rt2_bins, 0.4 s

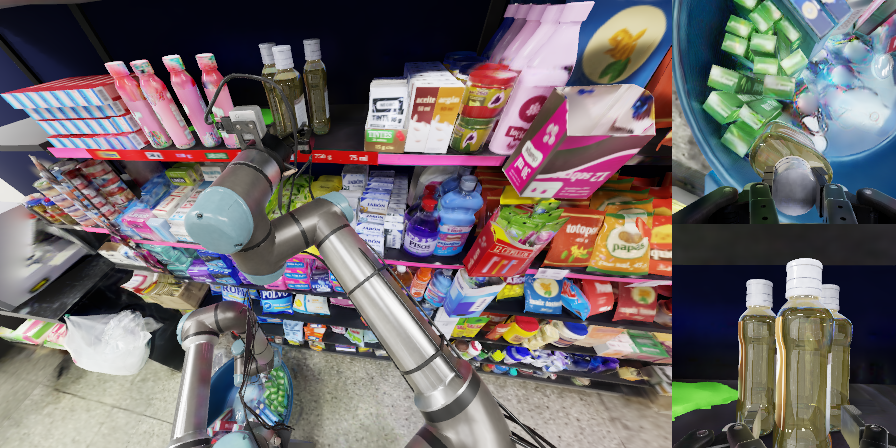R 549 177 1591, 100 1 0, 1 -100 1, 68. L 331 605 299, 0 0 -100, -41 91 0, 34. Camera 80 -16 1773, 69 16 -70, 15 -99 -8

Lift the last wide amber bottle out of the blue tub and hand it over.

0 121 128 129 128 128 128 57 128 128 142 128 128 128 255
